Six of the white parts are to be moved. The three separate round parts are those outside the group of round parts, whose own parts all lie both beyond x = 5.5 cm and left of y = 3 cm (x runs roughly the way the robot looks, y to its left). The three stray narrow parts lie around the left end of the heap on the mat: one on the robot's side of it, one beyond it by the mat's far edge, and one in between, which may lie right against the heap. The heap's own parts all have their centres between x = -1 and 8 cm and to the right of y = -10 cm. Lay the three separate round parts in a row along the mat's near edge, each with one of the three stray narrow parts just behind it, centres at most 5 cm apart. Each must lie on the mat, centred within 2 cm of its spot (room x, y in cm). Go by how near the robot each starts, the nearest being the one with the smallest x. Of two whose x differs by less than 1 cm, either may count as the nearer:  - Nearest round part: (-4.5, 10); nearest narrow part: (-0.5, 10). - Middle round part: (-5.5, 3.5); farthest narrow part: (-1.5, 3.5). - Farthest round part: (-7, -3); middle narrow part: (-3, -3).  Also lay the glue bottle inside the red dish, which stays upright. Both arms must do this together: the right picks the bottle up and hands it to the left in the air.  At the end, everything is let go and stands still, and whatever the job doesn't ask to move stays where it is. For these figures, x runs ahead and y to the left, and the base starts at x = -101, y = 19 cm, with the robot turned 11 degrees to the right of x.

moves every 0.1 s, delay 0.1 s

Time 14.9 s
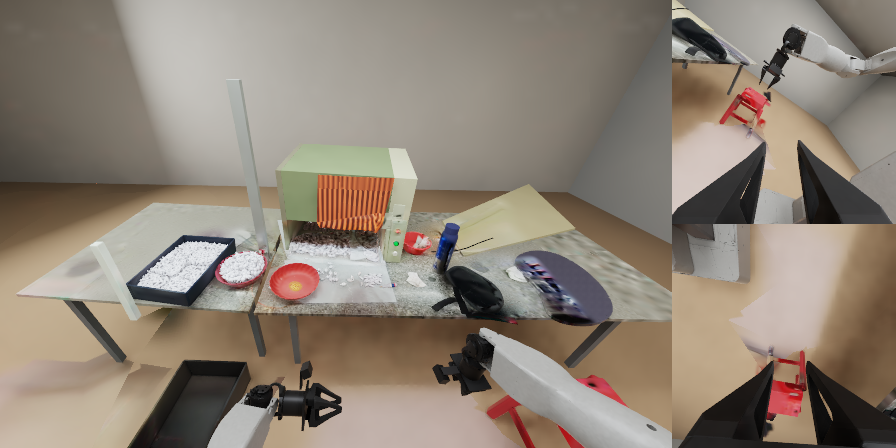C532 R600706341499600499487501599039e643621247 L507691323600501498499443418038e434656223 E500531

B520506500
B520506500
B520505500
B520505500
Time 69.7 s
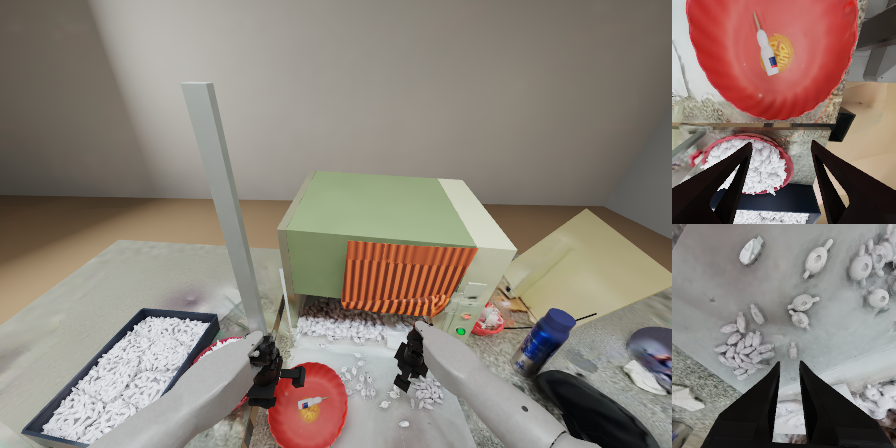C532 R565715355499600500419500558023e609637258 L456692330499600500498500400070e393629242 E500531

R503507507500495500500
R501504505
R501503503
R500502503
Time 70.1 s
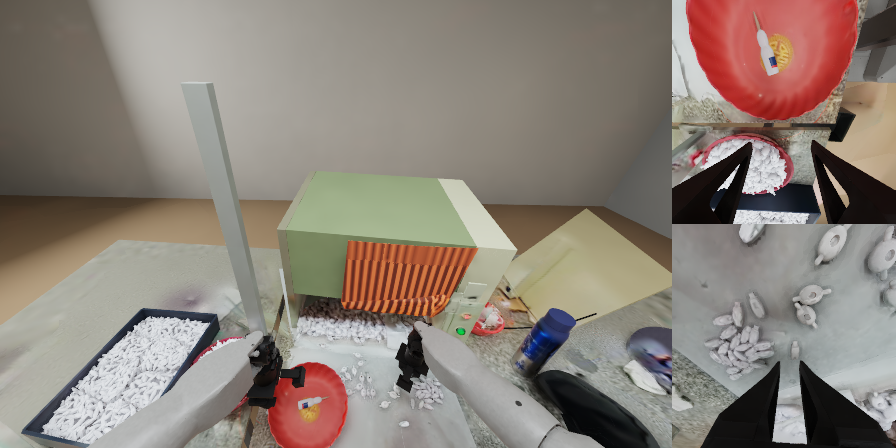C532 R566719356500600499416500554023e608636260 L456692330499600500498500400070e393629242 E500531

R499504501
R499506500
R499504500
hold
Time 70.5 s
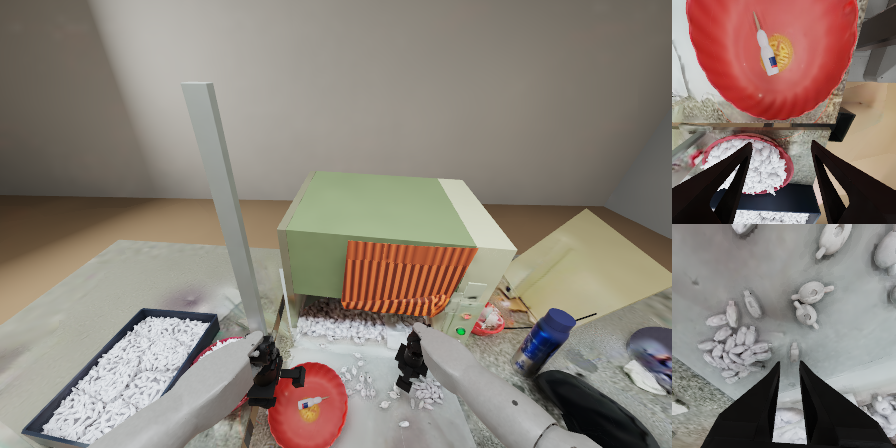C532 R566721357500600499416500554023e607636261 L456692330499600500498500400070e393629242 E500531

hold
R500498501
R500498501
R500498500
R500498500
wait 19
R499501500
R498504500500499500500
R496505500
R495505500
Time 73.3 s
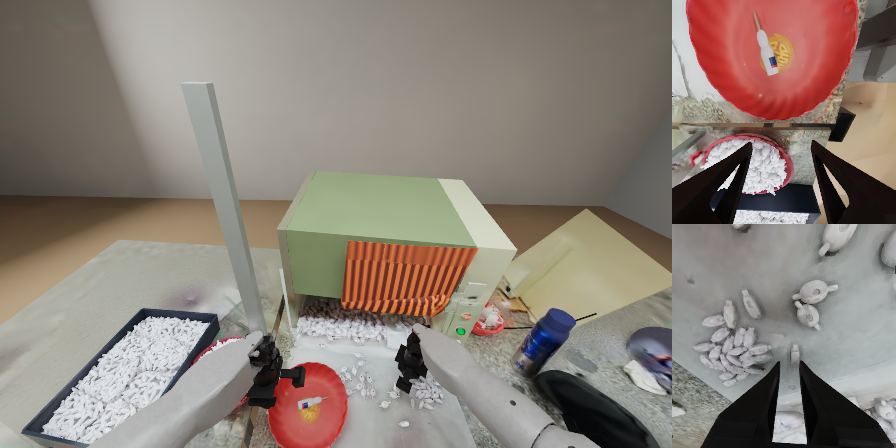C532 R566723357500600499415500553023e606636261 L456692330499600500498500400070e393629242 E500531

R494504501500499500500
R495504501
R497505501
R498505501
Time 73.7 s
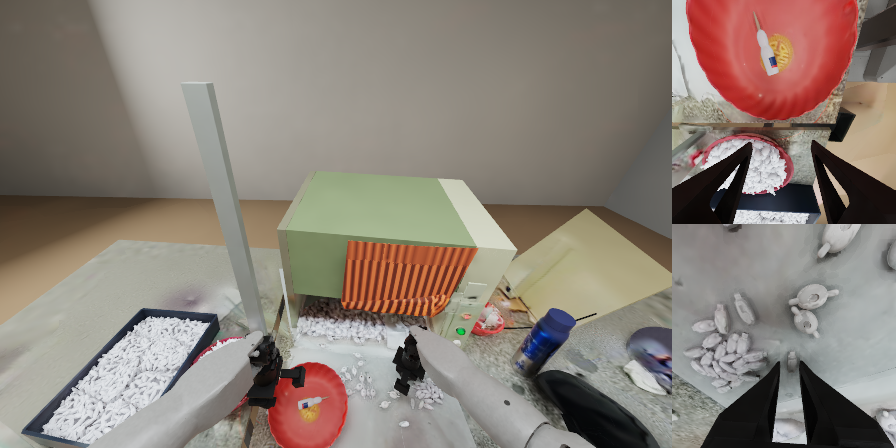C532 R565725357500600499415500553023e604637262 L456692330499600500498500400070e393629242 E500531

R498504500
R498502500
R498501501
R500500500
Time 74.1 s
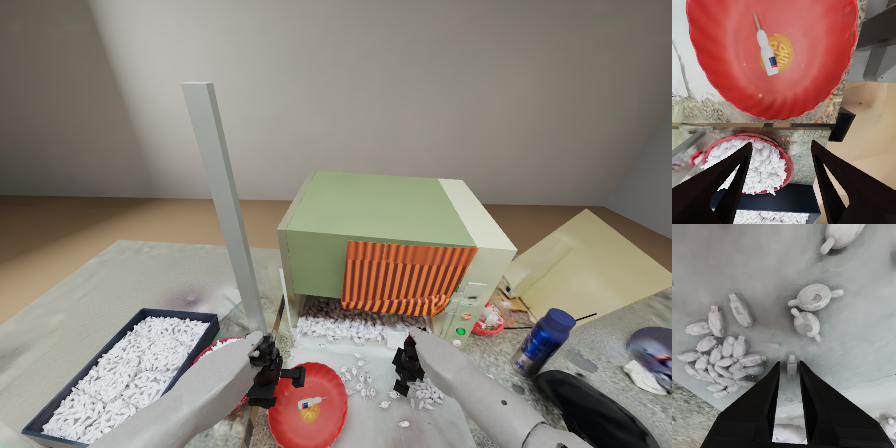C532 R565727357500600499415501552024e604637262 L456692330499600500498500400070e393629242 E500531

hold
hold
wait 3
R499499501500500500483
R499499501500500500483
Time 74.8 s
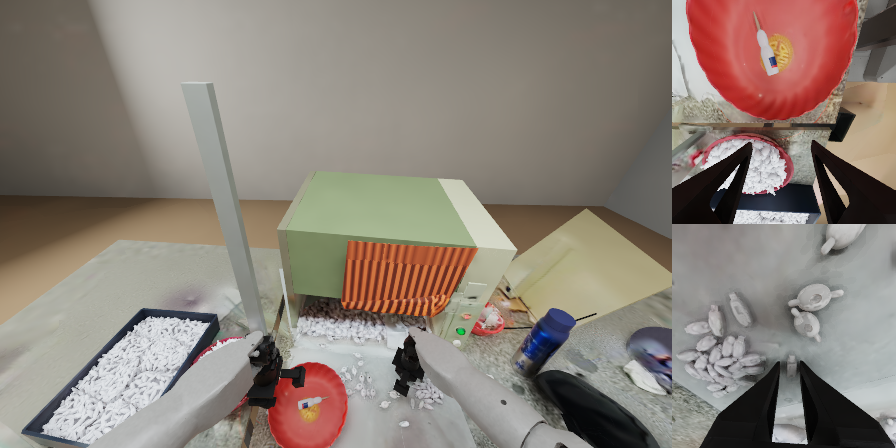C532 R565727357501600499415501552020e603637262 L456692330499600500498500400070e393629242 E500531

R498499501500500501492
R498498500
R498498499
R499498499
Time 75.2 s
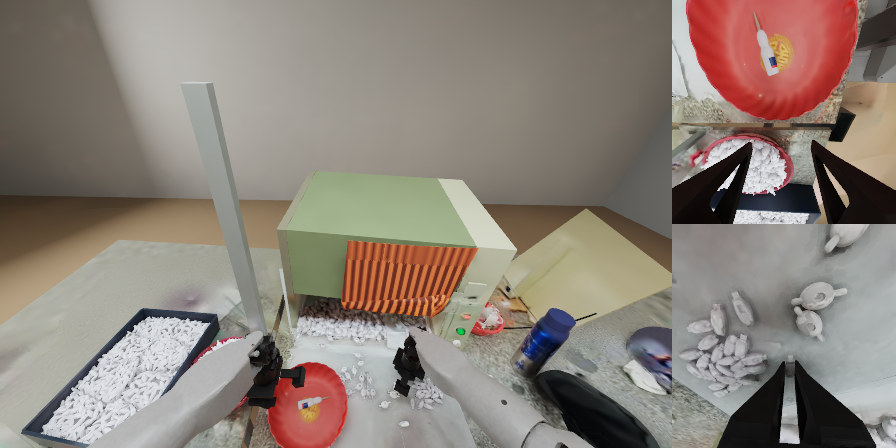C532 R566727357500600499415501552011e604637262 L456692330499600500498500400070e393629242 E500531

R499493499
R499488499
R500481499
R504478500
R505485500
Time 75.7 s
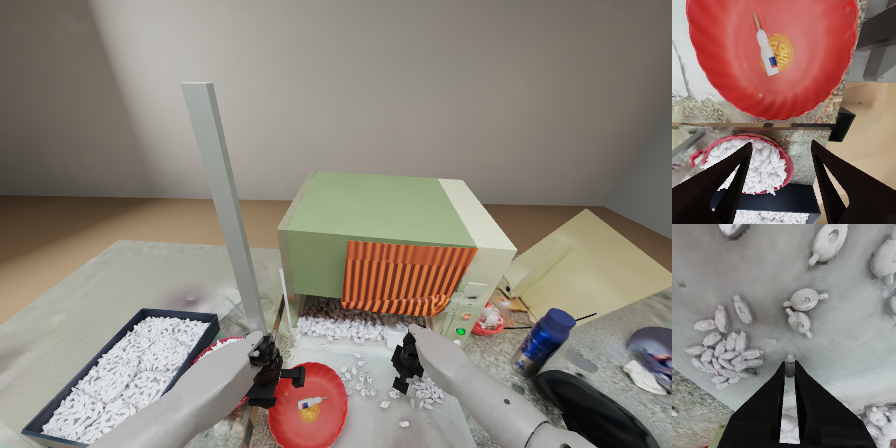C532 R564722357500600499414500551011e605637262 L456692330499600500498500400070e393629242 E500531

R504494499
R502498498
R502499498
R502499498
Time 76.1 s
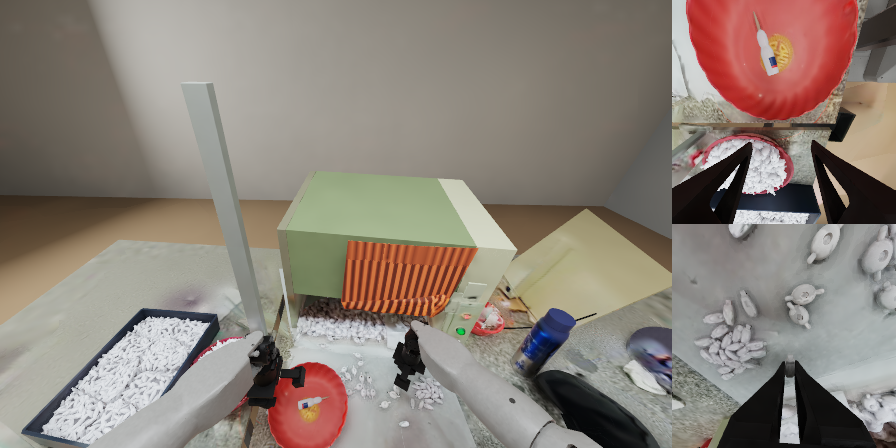C532 R564720358499600500414500552011e606636262 L456692330499600500498500400070e393629242 E500531

R502499499
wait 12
R500498500
hold
R499498500
hold
hold
hold
hold
R492498490501503500490
R485497480501506500490
